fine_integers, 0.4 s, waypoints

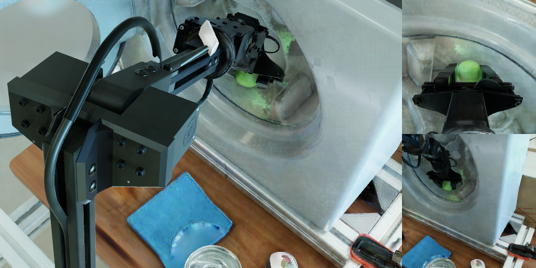R 380 139 135, 46 17 -87, -35 94 -1, 31. Camera 8 -135 680, 40 38 -83, 70 -72 0
38039,13907,13525,-4774,25894,1135,3138

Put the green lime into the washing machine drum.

38464,13755,12761,-4547,25952,1077,1932
